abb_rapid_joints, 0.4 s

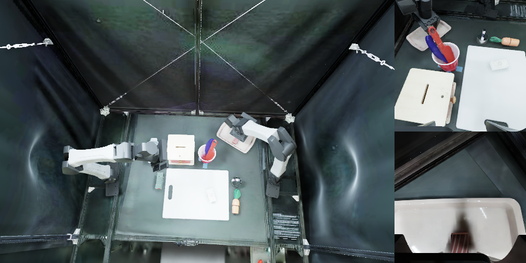R joints -33 104 64 -45 25 77, 257 -270 21, 34 -25 -91, -58 -81 0, 48. L joints 0 72 74 -45 -1 1, 43 136 244, 11 -72 -68, -99 -13 -2, 74. Camera -280 -17 1398, 38 0 -92, 1 -100 1
T_ROB_R: MoveAbsJ [-33.3,103.6,63.5,-44.5,24.7,77.2], vmax, fine, tool0;
T_ROB_R: g_MoveTo 48.2;
T_ROB_L: MoveAbsJ [0.3,72.3,73.8,-44.6,-0.7,0.5], vmax, fine, tool0;
T_ROB_L: g_MoveTo 73.8;

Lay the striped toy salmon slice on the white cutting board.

T_ROB_R: MoveAbsJ [-33.6,103.5,62.5,-43.4,24.1,76.3], vmax, fine, tool0;
T_ROB_R: g_MoveTo 49.5;
